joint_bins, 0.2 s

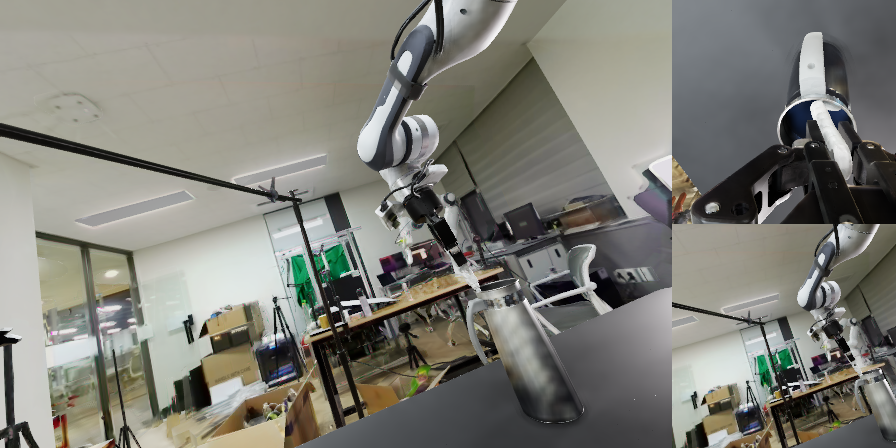R joints 3 48 16 -62 -14 97 124, 692 146 299, -19 -11 -98, 94 -29 -16, 15. Camera 122 390 336, 98 -4 21, 3 -95 -32

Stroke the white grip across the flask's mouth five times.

128 128 128 129 128 128 128 1
